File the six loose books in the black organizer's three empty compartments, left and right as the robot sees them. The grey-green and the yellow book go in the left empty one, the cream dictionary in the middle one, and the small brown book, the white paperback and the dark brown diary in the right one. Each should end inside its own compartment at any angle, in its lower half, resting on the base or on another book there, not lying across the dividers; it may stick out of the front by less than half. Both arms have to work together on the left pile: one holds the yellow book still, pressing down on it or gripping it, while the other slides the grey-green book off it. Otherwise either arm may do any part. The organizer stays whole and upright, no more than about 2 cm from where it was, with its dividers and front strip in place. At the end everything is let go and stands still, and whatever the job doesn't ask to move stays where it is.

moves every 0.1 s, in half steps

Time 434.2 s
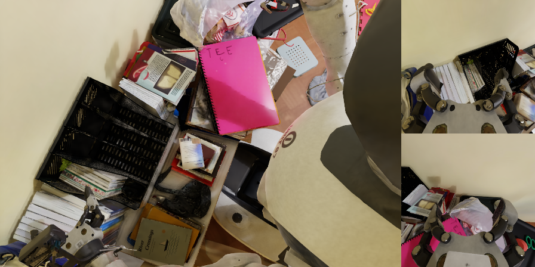C581 R513657378408528528529498596121e611684310 L422651231433526570573503568120e528681182

R497506481504492495475 L526512507503500498467
R492512462508482490475 L553524515509502496467
R489516452509478489484 L567530518511504495478
R494510470506486494500 L543522510505502497495
R495512467504486492500 L544520512505502497500
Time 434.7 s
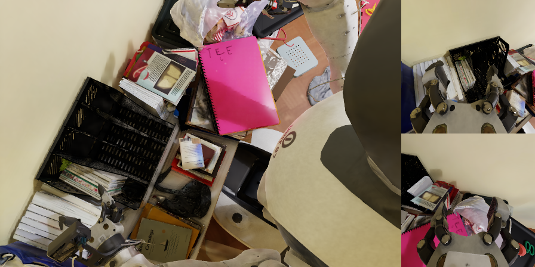C581 R512659371407532519517492598097e613684312 L432656233435524572574497567088e540681184

R491514458508480490500 L558524514509502496500
R491516451509478489500 L569532517511502495500
R491518451508478487500 L568536515513500491500
R490518449508476487500 L568536512514500488500e594468483
R489516452509478489500 L563536508514500488500e588462466
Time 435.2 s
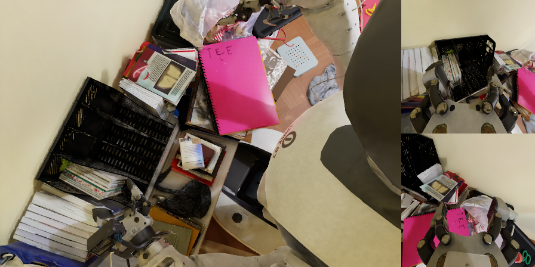C581 R509663358409541503496483599097e617681316 L448663237436518575574485566088e563676186

R490516449511476488500 L565544504513498484500
R490518442510474486500e527476540 L566546502518494481500
R491514453509478489500e528476542 L553536501516496484500e565454476
R491520446511476488500 L550538496517494482500e558450457
R489522433512470485500 L557546496519494478500
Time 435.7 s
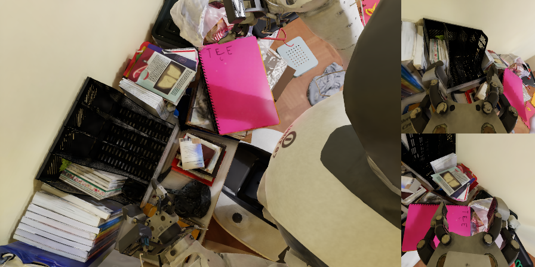C581 R507668345415551488473477593097e621677325 L462672237435515575567465565088e580664181

R492512455508480490500e512474543 L538534496511496483500
R491512458508480490500e510468551 L532530493512496485500e527464468
R490522442512472485500 L538532492518492481500e532456457
R493514457509480489500 L533534495511496483500
R492514460509480492500e493472543 L530528494511496483500
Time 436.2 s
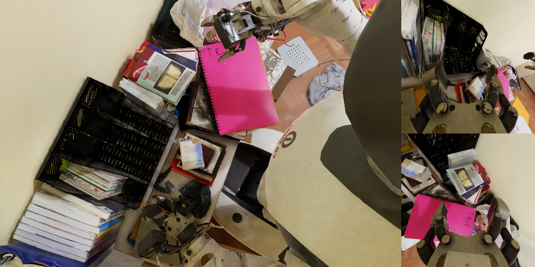C581 R506672333424560477453473584097e621671335 L471679235434516573558448563088e589655176

R488522443511472488500e484462556 L532528491517494482500e518464466
R492518460509480489500 L523526492510494486500e507470452
R492518460509480489500 L527528494509496484500
R488526446510474486500 L533528492515494483500
R490518456508480490500e472472538 L524526493511496488500e507476474
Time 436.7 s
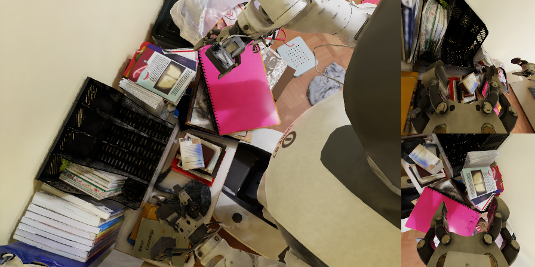C581 R504677321436570468434473571097e614666344 L477685233432516571546434559088e592648171

R488518457509480492500e469470540 L523524492510494486500e501478466
R491530451513472487500 L531528492515494483500
R491522461508480490500 L524524493510496486500
R486518457507480493500 L522522493510496486500
R486530447511474488500e438480522 L526524492513494484500e501480480
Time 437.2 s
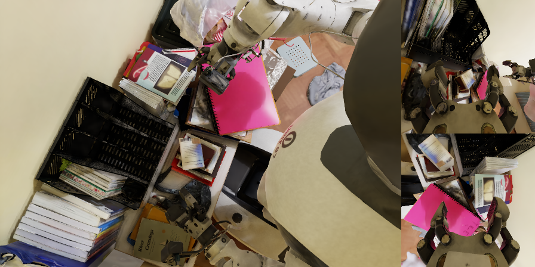C581 R502684310450578463420475554097e604663349 L482690231430516570535423553088e593643167

R489522455508480490500e452470529 L523524494508496487500e499484477
R490524463509480489500 L523522494508496487500
R488534450511474488500 L524522493513494487500
R488526453506478491500 L520520494509496489500
R489528455508480490500e443478509 L518520495509496489500e498490487
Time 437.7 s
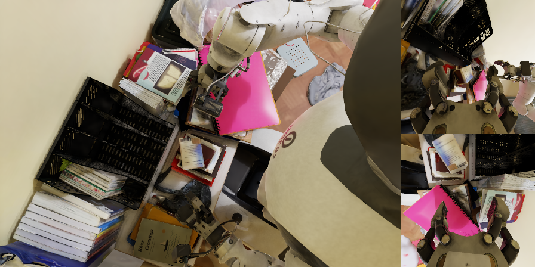C581 R499691299466585461409480536097e590661351 L487695229429518568524415547088e594640165

R487536451511476488500e429470509 L522520493511494488500e499488484
R488528460511478491500 L521520496508496490500
R488528457509478489500 L519516497508498490500
R486538450510474486500 L520518494511496488500
R488530453508478490500e438472493 L518518495508498490500
